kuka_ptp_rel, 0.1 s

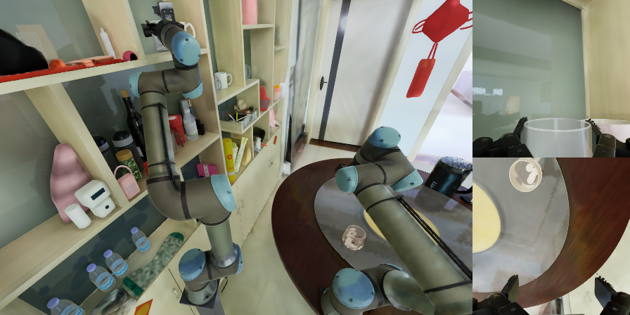R joints -71 -54 -113 -78 82 18, 374 -359 411, 45 1 -89, 0 100 1, 88. L joints -69 -87 -47 -30 109 186, 442 425 1053, 73 62 28, 65 -76 0, 68. Camera -357 -14 996, 81 19 -55, 17 -98 -9

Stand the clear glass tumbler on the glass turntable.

L: PTP_REL {A1 0.04, A2 0.07, A3 -0.14, A4 0.07, A5 -0.22, A6 0.01}
L: GRIP(27.9)
